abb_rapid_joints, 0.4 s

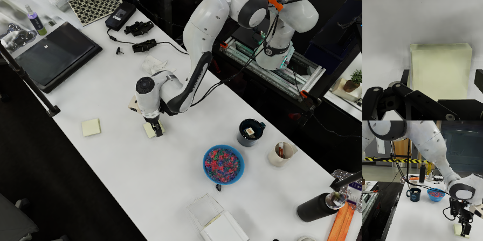R joints -21 49 6 -91 -6 140 11, 660 -192 17, -1 0 -100, 40 92 0, 88. Camera 1008 279 1188, -35 -30 -89, -66 75 0
MoveAbsJ [-21.3,48.7,5.7,-90.9,-6.3,139.9,11.3], vmax, fine, tool0;
g_MoveTo 87.8;

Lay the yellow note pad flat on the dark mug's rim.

MoveAbsJ [-21.3,49.2,5.7,-90.3,-6.5,140.0,10.8], vmax, fine, tool0;
g_MoveTo 87.5;
